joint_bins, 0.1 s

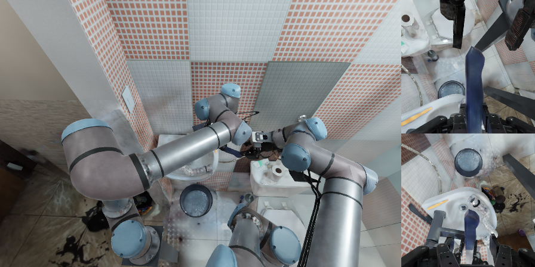R joints 57 -123 124 -84 -53 -99, 359 -169 298, 26 56 -78, -91 42 0, 56. L joints 38 -79 88 -92 -99 -117, 402 -82 249, -19 0 -98, -89 42 17, 26. Camera -78 17 940, 63 2 -78, 3 -100 0

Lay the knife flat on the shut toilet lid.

132 130 131 120 128 133 163 128 128 128 128 128 128 0
